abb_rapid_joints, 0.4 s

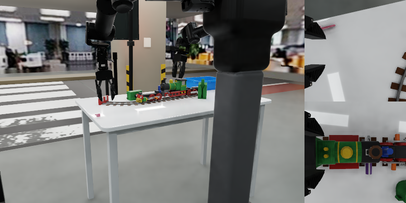R joints 95 -165 -75 -59 -30 32 60, 566 -59 147, -2 20 -98, 100 8 0, 61. L joints 98 102 74 -85 83 54 -11, 387 498 91, 15 -11 -98, -23 -97 7, 46. Camera -729 828 344, 86 -46 -23, -47 -88 0
T_ROB_R: MoveAbsJ [95.1,-165.2,-74.7,-58.6,-29.6,31.9,60.2], vmax, fine, tool0;
T_ROB_R: g_MoveTo 61.0;
T_ROB_L: MoveAbsJ [97.8,102.4,73.8,-84.9,82.9,54.1,-10.6], vmax, fine, tool0;
T_ROB_L: g_MoveTo 45.7;

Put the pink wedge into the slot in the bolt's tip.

T_ROB_R: g_MoveTo 61.5;
T_ROB_L: MoveAbsJ [98.6,101.4,73.8,-82.1,86.9,55.6,-5.9], vmax, fine, tool0;
T_ROB_L: g_MoveTo 45.9;
